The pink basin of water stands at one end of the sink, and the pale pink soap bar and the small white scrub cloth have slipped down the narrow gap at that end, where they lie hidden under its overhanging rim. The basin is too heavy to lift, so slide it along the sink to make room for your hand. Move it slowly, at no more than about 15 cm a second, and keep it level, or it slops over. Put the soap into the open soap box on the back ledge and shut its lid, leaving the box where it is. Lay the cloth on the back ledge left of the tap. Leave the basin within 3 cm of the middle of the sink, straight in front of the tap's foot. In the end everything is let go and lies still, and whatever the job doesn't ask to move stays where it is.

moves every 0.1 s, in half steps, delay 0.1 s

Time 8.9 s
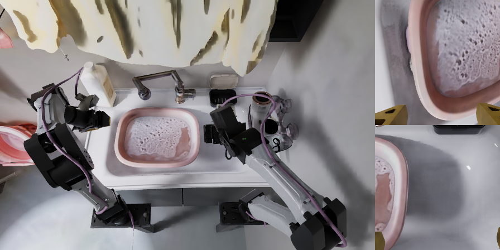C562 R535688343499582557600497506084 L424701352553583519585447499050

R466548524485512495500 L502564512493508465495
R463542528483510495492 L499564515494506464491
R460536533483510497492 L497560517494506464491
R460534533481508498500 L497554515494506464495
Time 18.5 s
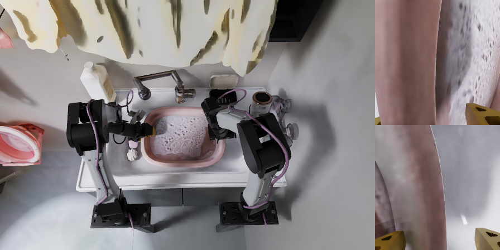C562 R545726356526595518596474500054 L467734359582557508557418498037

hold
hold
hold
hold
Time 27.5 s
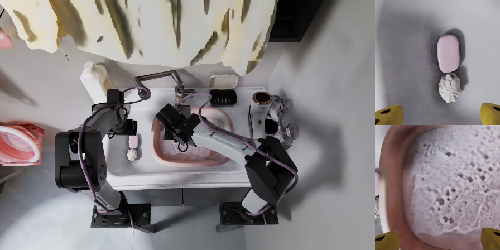C562 R497700347487589544599513501063 L437720357495597524600504502060

L497496503
hold
hold
hold
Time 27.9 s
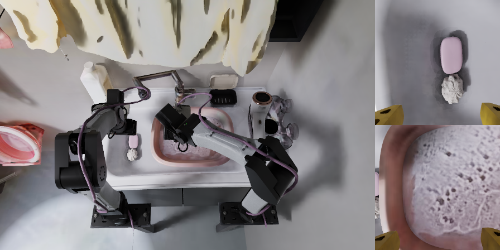C562 R497700347487589544599513501063 L436720357494597525600506502060

hold
L503528487502500502500
L506554472503502505500
L509568465503502505500
L508570472508502507500
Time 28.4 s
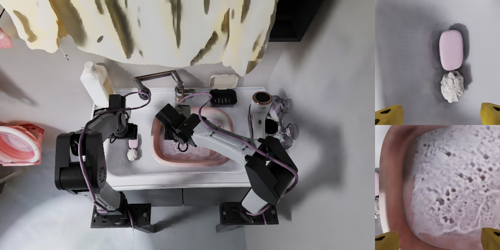C562 R497700347487589544599513501063 L437727351493597523600507501060

L507566486514500507500
L506564491514500507500
L507570492513500512500
L507578494510500516500
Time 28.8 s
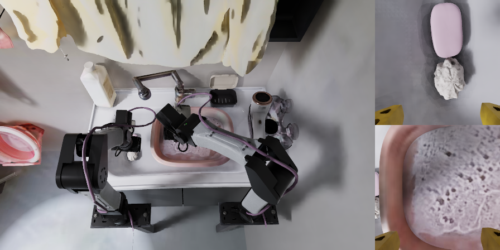C562 R497700347487589544599513501063 L439737346490596527599511500060

L505568497507500515500
L505564505505498522500
L505560515506498529500
L503546516503498526500
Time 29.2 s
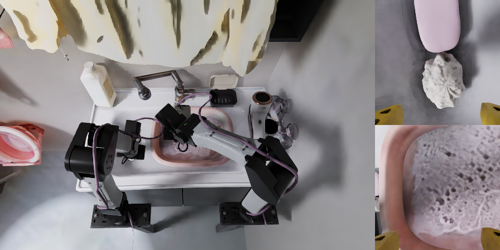C562 R497700347487589544599513501063 L441748343481594527598520498060

L495536513504496520500
L486524521507494513500
L484526520506494509500
L484530512501496506500
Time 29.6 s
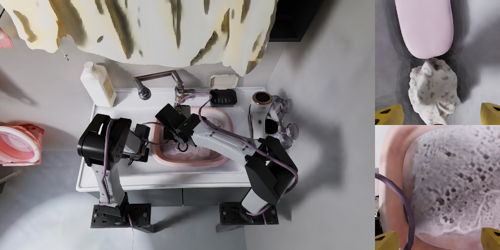C562 R497700347487589544599513501063 L442753344474592528596528497060

L485530507
L483530506
L484526499497498503500
L484522491495498503500
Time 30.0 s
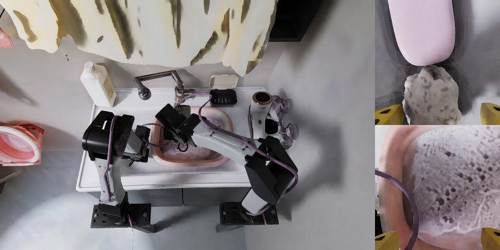C562 R497700347487589544599513501063 L441757345474592529596528499060

L487518486493498504500
L487518486491500504495
L487518486491500504495
L487516486491500504493
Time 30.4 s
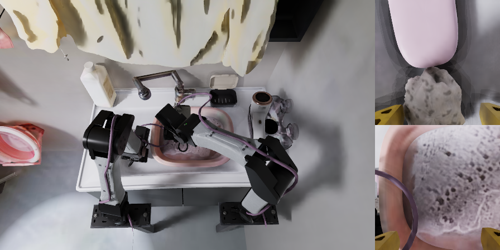C562 R497700347487589544599513501063 L441757344474592529596528499056

L487514488493498504500
L487514488493498504500
L487514488493500504500
L490512492495500503500
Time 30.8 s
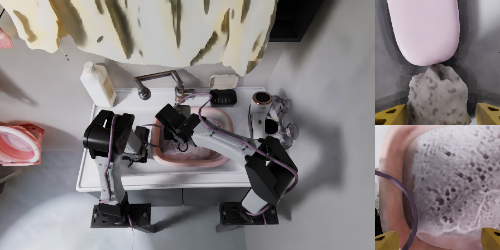C562 R497700347487589544599513501063 L440758343473592527596528499052

L495506497
L495506495497500503495
L495506495497498503495
L496506493496498501493
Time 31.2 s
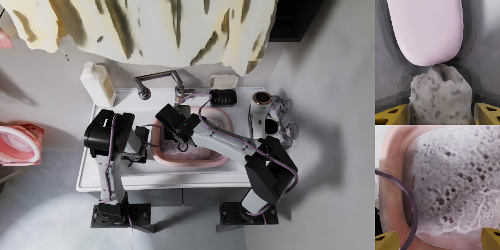C562 R497700347487589544599513501063 L439758344472592527595530498048

L498506492496498499493
L498504490496500499493
L500504490496500499493
L500504490496500499493
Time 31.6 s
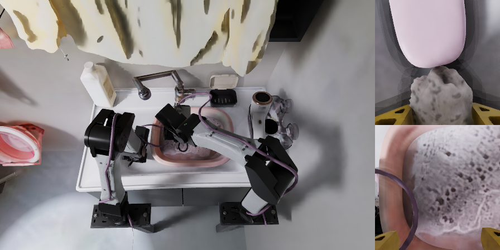C562 R497700347487589544599513501063 L439758344471592527595530498040

L500504490498500498493
L500504490496500499495
L500504490496500499495
L501500496500500498506
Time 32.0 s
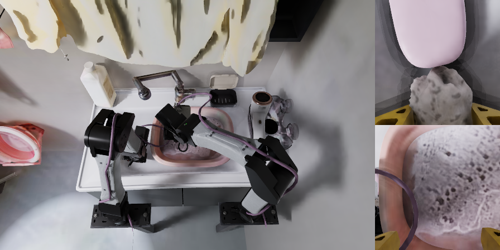C562 R497700347487589544599513501063 L439758344471592527595530498039

L502498502
L506496507503500497500
L505496505
L503496505
L503496505
L505496505
L505496505
L503496505
L505496505
L505496505
L503496505
L503496505
L503496505
L505496505
L505496505
L508476498503500495500
L510456492505500493500
L506424499508500478500
L500396518515498464500
L498380560524500460500
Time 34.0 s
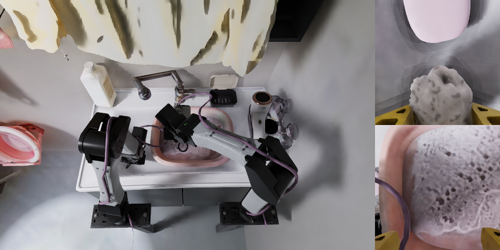C562 R497700347487589544599513501063 L438751341477594526597523501039

L504378575527506462500
L510382586525512466500
L512378596528512468500
L510380606531512471500
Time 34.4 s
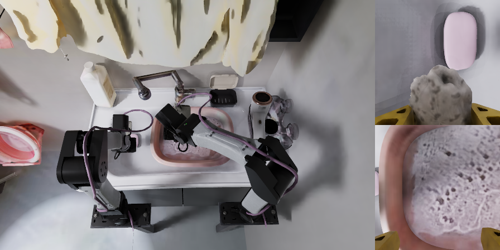C562 R497700347487589544599513501063 L434735352492593535600507506039

L510384612533512474500
L514404614531512481500
L517424611530510486500
L518442605527510490500
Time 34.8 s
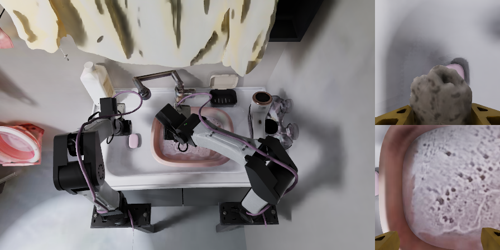C562 R497700347487589544599513501063 L433723367501589546600496505039

L518460603523508495500
L515460611526506499500
L516456623531506500500
L516454632535506501500
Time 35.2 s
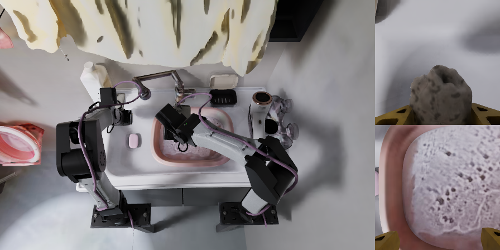C562 R497700347487589544599513501063 L433724378503588548600495504039

L517450636535504503500
L520450631535504503500
L520450604531504502500
L518464586529504502500
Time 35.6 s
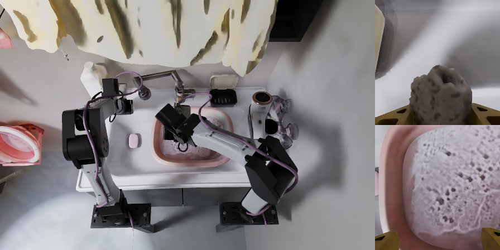C562 R497700347487589544599513501063 L433724392503584554600495502039

L517476572525502501500
L517482572525502501500
L519480570525504501500
L518470568525504503500
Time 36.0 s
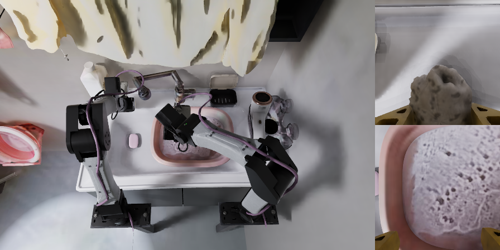C562 R497700347487589544599513501063 L433729396503584554600495502039

L518460566527504502500
L519458559527504502500
L518462554525504501500
L517466550523504501500
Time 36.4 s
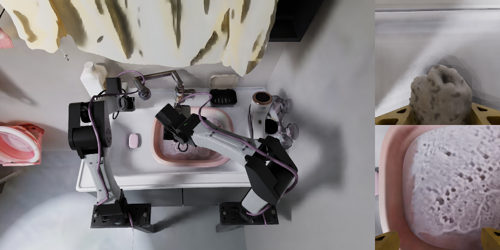C562 R497700347487589544599513501063 L433730398503583556600495502039

L518472547521504502500
L519476543521504502500
L519476541519504502500
L520476535516504501500
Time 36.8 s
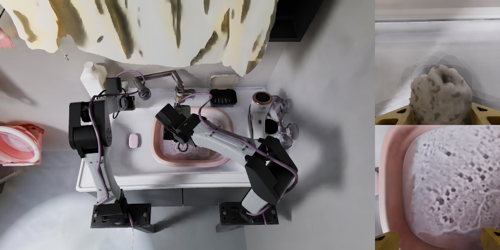C562 R497700347487589544599513501063 L433730400503581559600495502039

L519476531515504501500
L521476530515504501500
L521476530515504501500
L521476530515504501500
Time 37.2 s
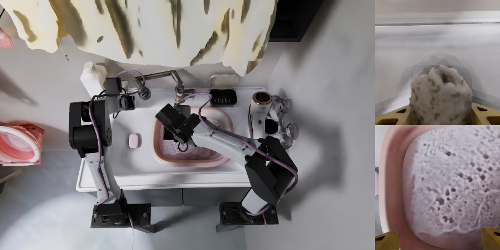C562 R497700347487589544599513501063 L433730401503581559600495502039

L518478527512502499500
L511478522510502500500
L502480518508500500500
L497482515506500501500
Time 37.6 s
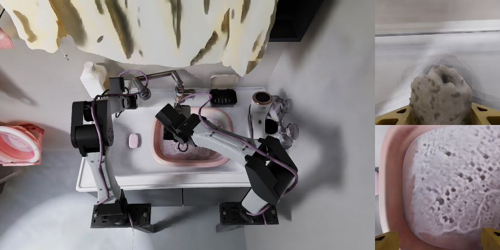C562 R497700347487589544599513501063 L436729403504579562600496500039

L498486509
L499492504
L498496500
L498496500
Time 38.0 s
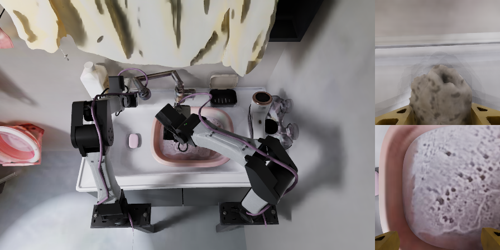C562 R497700347487589544599513501063 L436727404503577563600496500039

L498496500
L498496498
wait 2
L502498498500500500514
L502496500
L502496500500500500512
hold
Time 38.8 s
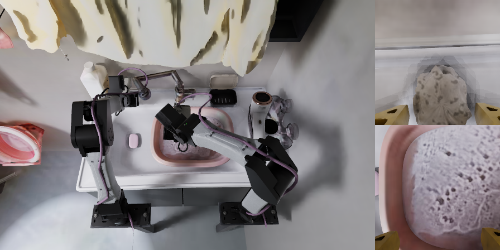C562 R497700347487589544599513501063 L436727404503577563600496500053

hold
hold
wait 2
L500474482
L501448465
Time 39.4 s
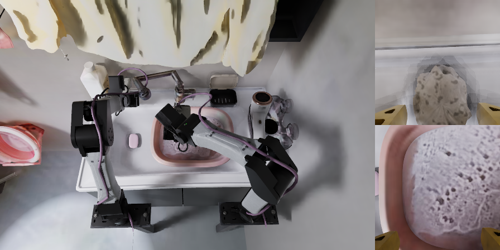C562 R497700347487589544599513501063 L436727404503578563600496500054

L500436441
L496438423
L496464425
L497486417494500499500
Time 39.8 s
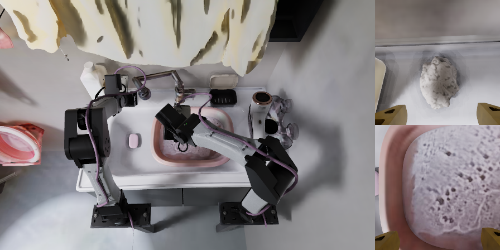C562 R497700347487589544599513501063 L436715396503575566600496500054

L491498410492500500500
L489496398492500500500
L488494425
R472504502 L485488432495502497500
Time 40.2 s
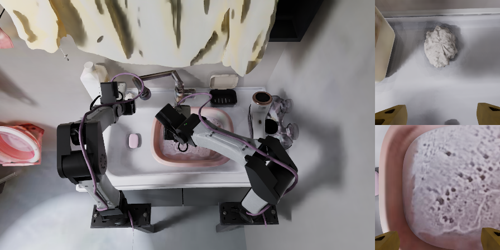C562 R497700347487589544599513501063 L435712384502576565600496501054

R442510504 L483492430494504493500
R415514506 L481494412490504492500
R436512507 L489500429490506492500
R442510508 L488496435489508488500
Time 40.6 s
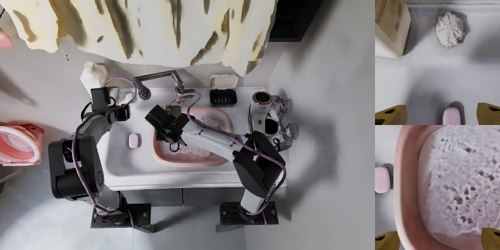C562 R485703346486590542599514505063 L431707375502576565600494503054

R441506511504506499500 L482500436486510483500
R423508514506506499500 L474498424483510477500
R442510508504504499500 L487500437486510481500
R446514507503506497500 L488494443485512477495
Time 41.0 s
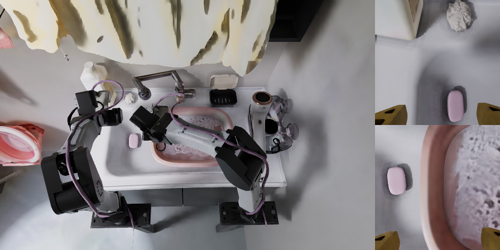C562 R473705347485589543599515505063 L424705366507579561599488504054

R445512510502508498500 L485486450484514473495
R425512514503508497500 L470474447483514467500
R444512506503506497500 L481482457486512474500
R452522504501504496500 L490492451483516469495
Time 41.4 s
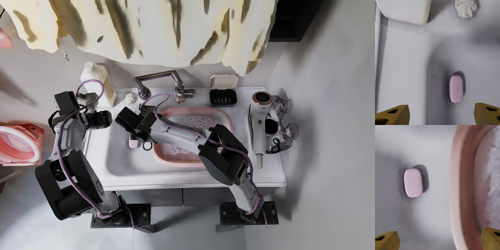C562 R461706349484589543599516504063 L416698361515580558598479504050

R451528510499506496500 L489500441478518462495
R438530517499506496500 L480494437477516458500
R443550518497504497500 L470484435479514457500
R457564517493502495500 L481480430480516453500
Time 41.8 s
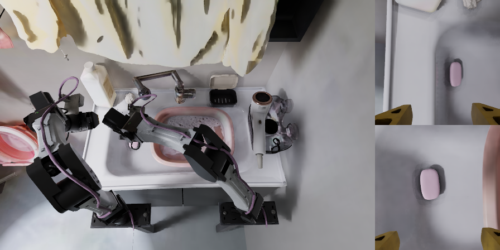C562 R451710351484589543599516503063 L408695354526582551594468504046

R469570519491502496500 L488480433480518453500
R478568521489502498500 L510492449483516461500
R483558516490500500500 L529500465489514470500
R492548518490500502500 L540504477495510475500
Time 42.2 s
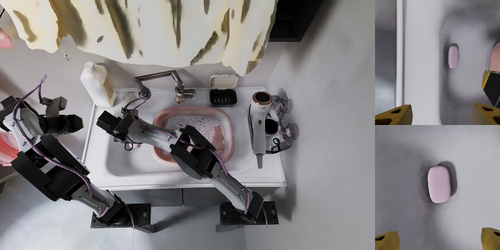C562 R446721352485591538599515504063 L402692348537582544590457504046

R494538520492502502500 L534504487498508480500
R494532522495502503500 L525506493499506484500
R494528518 L523506495499504484500
R495526515496500501500 L518506496499502486500
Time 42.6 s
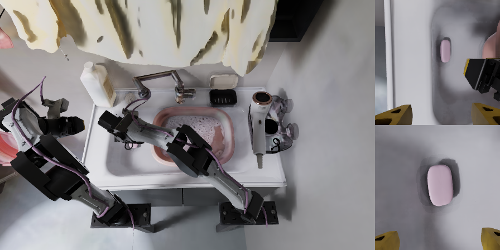C562 R445725354485592536599516502063 L405692346542581542588453502046

R495526515 L512506498498500490500
R495526515496500501500 L508504498
R499528515 L504504499
R501522514 L502504498
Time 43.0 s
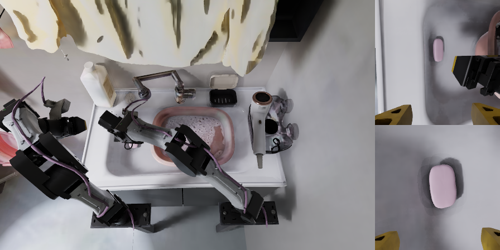C562 R443728355484593534599517502063 L406692346545579542586450501046

R502518512 L500504498
R502512510 L500504498
R502510510 L502504498
R502510510 L500504498
R504512509
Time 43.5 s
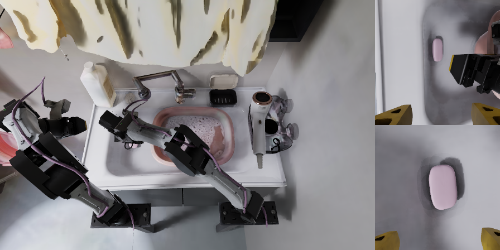C562 R443729355484593534599517502063 L407693346546579541586449502046

R504510509
R504508507
R501504504
hold
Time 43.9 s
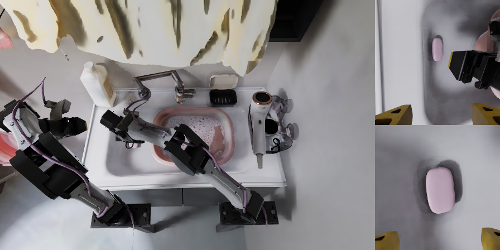C562 R444730356485593533599516502063 L407693346546579541586449502046

R496496499
R498498498
hold
hold
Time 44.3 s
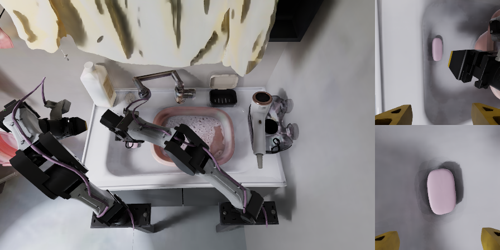C562 R444730357484593534599516502063 L407693346546579541586449502046

hold
R498530500496498501500
R497560505497496503500
R497588507495494503500
R504578507496496501500
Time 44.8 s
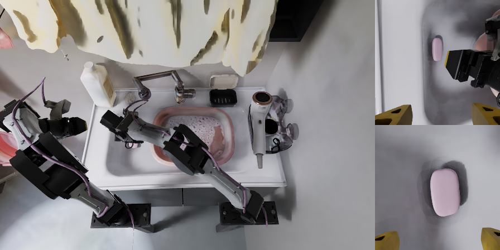C562 R442735357482593533598518503063 L407693346546579541586449502046

R506578517498496509500
R500572529500496520500
R496556529503496522500
R491550535505496525500
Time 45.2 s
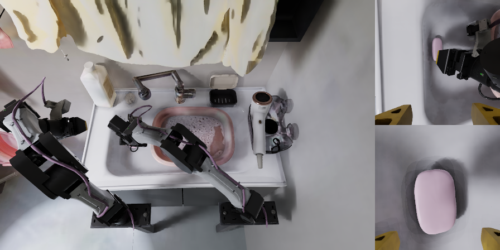C562 R444748359477593530597522504063 L407693346546579541586449502046

R483544534506494529500
R480540523505494525500
R481538514504496518500
R481532506502496510500
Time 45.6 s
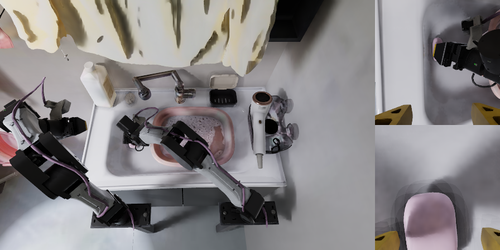C562 R443754363467589532594533506063 L407693346546579541586449502046

R484530501501498506500
R489524496500498502494
R494522491498498500494
R499528488496498499495
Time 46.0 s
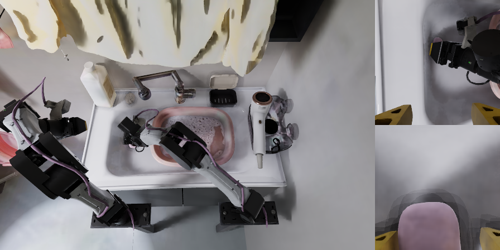C562 R442757364466588532594534507058 L407693346546579541586449502046

R502528489
R502528489496498501494
R500528490496498501494
R500526490496498501495
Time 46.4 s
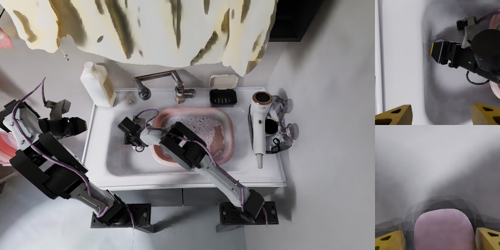C562 R442757364467589533594533506052 L407693346546579541586449502046

R500526490
R500526490
R500524492
R498524492
R498524492496498501494
R498524490496498501494
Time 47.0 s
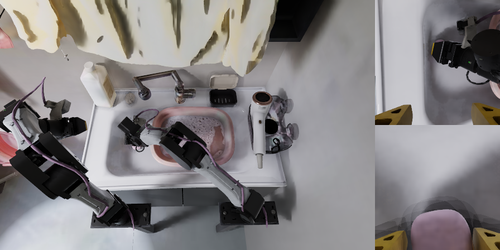C562 R443757364468589532594532506048 L407693346546579541586449502046

R498524490497498503489
R494522491498498502489
R494522491497496503494
R494522491497496503494
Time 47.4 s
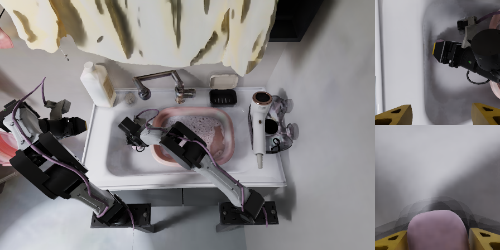C562 R443757364468589532595532506045 L407693346546579541586449502046

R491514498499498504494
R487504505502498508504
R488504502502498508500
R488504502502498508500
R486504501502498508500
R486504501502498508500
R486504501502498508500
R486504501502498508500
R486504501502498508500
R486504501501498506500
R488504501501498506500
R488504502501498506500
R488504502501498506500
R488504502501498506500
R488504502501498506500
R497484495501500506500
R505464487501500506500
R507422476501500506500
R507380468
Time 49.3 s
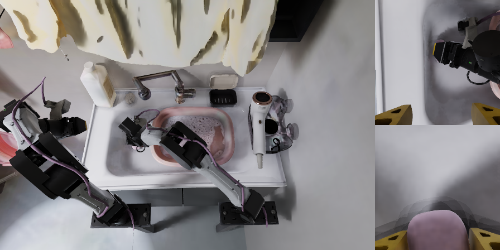C562 R444757363466588532594534507045 L406693346546579541586449502046

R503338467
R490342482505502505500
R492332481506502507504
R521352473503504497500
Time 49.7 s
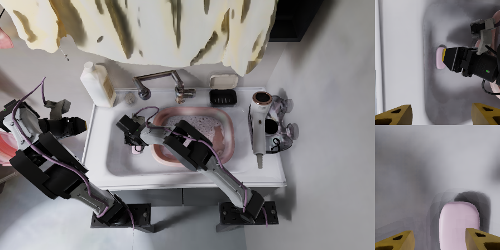C562 R442740360462587532592537509037 L406693346546579541586449502046

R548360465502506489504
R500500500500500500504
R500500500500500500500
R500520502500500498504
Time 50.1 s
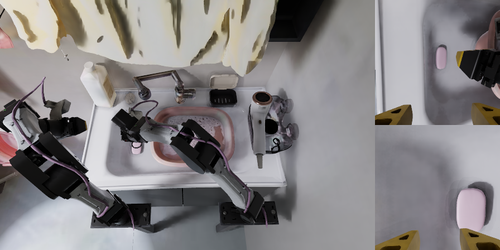C562 R440733358460585533591539510030 L406693346546579541586449502046

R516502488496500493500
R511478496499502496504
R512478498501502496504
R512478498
